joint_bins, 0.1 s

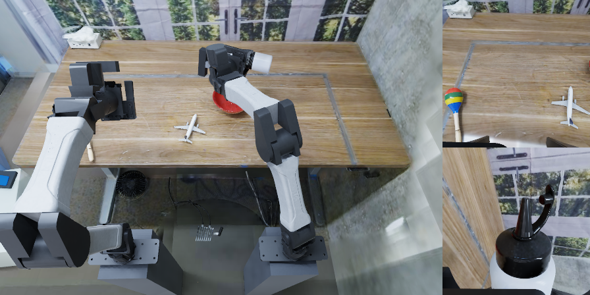R joints 25 130 110 -2 46 -74, 596 -146 226, 88 -39 -26, 24 -10 97, 58. L joints 1 71 72 -40 0 -1, 339 252 246, 77 1 -64, 2 -100 1, 73. Camera -169 -23 835, 54 -2 -84, -2 -100 1

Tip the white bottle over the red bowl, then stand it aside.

128 126 121 134 128 98 61 128 128 128 128 128 128 252
